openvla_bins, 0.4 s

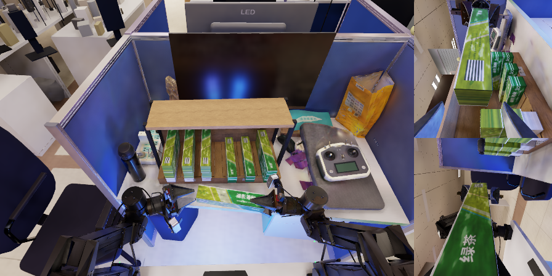R 150 214 688, -99 -6 9, 4 60 80, 34. L -53 195 711, 96 -23 14, 5 65 76, 63. Camera 849, -3 -66 -75

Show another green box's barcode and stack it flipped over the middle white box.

128 128 128 128 128 128 65 128 129 129 126 128 128 187
